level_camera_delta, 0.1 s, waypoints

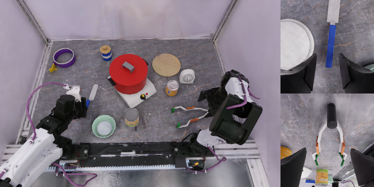R 342 824 353, -5 100 -1, 18 0 -98, 87. L -294 826 352, 7 66 75, 100 -1 -8, 45. Camera 903, 1 88 47, 100 -1 0

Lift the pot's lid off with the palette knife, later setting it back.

R501499499500501500501 L508485518513513500499
